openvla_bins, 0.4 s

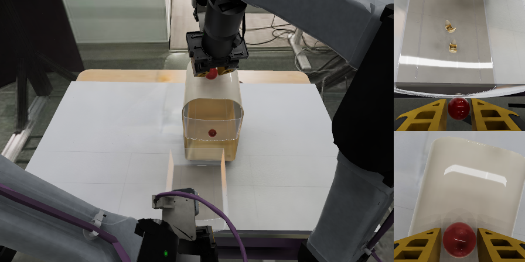R 29 -125 569, -8 32 94, 98 -15 13, 27. L -2 189 510, 22 -5 97, 96 -17 -22, 17. Camera 559, 0 -68 -73

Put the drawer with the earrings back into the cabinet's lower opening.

128 128 128 128 128 128 0 142 124 133 128 128 129 0
